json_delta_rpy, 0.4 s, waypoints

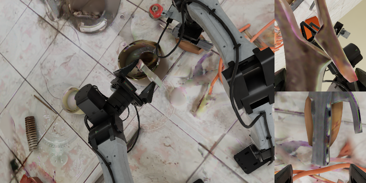R 423 -226 147, 8 4 -100, 42 -91 0, 66. L 377 -17 258, 32 -88 -35, 78 4 62, 81. Camera 118 -82 868, 34 17 -92, -53 -77 -34

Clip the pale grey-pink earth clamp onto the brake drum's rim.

{"right": {"position": {"x": 0.1, "y": -0.1, "z": 0.0}}, "left": {"position": {"x": -1.9, "y": -2.8, "z": 7.9}, "rotation": {"roll": -4.0, "pitch": -4.1, "yaw": -2.4}, "grip": 0.41}}
